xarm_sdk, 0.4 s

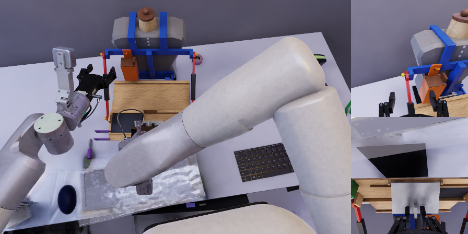R 396 52 154, 57 -14 -81, 22 98 -2, 19. L 571 156 240, 85 -38 -36, -39 -92 7, 64. Camera 124 29 848, 38 -9 -92, -22 -98 0
right.set_servo_cartesian([396.0, 51.8, 154.2, -178.8, 36.0, 168.1])
right.set_gripper_position(230)
left.set_servo_cartesian([571.0, 155.9, 239.6, 169.6, -68.4, -13.1])
left.set_gripper_position(780)

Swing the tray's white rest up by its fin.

right.set_servo_cartesian([391.9, 54.5, 162.9, -179.2, 35.6, 167.7])
right.set_gripper_position(247)
left.set_servo_cartesian([571.1, 155.9, 239.6, 169.5, -68.4, -13.0])
left.set_gripper_position(791)
